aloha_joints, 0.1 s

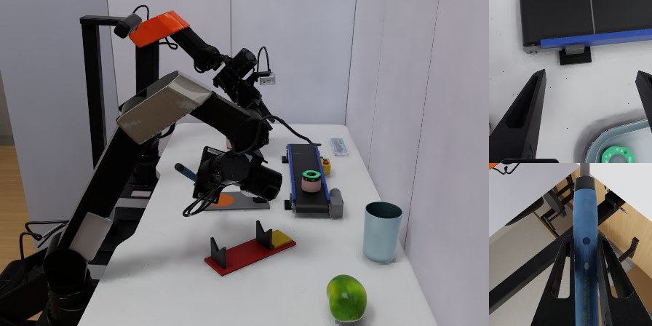R joints 11 117 -87 85 55 -6, 222 -145 121, -43 75 -50, -17 -62 -77, 15. L joints -17 90 -54 3 7 -5, 380 249 117, 70 -8 -71, -11 -99 0, 63. Camera 354 -1099 573, -3 92 -40, 100 4 0
[-0.289, 1.578, -0.947, 0.049, 0.117, -0.094, 0.67, 0.192, 2.034, -1.522, 1.482, 0.955, -0.104, 0.16]

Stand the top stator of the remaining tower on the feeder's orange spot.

[-0.212, 1.539, -0.919, 0.067, 0.102, -0.087, 0.67, 0.192, 2.034, -1.522, 1.482, 0.955, -0.104, 0.00]
